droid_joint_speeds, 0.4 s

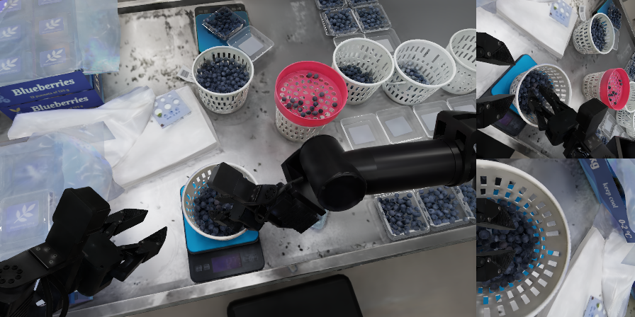R joints -55 -1 89 -85 -81 42 -41, 336 245 112, 33 47 -82, 82 -57 0, 30. L joints -14 126 -67 -127 64 -19 -20, 281 370 271, 41 -49 -77, -77 -64 0, 44. Camera 135 249 826, 40 -10 -91, -21 -98 1

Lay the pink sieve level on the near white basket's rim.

[-0.09, -0.29, -0.27, -0.65, -0.49, 0.29, -0.50, 0.69, 0.00, 0.00, 0.00, 0.00, 0.00, 0.00, 0.00, 0.57]
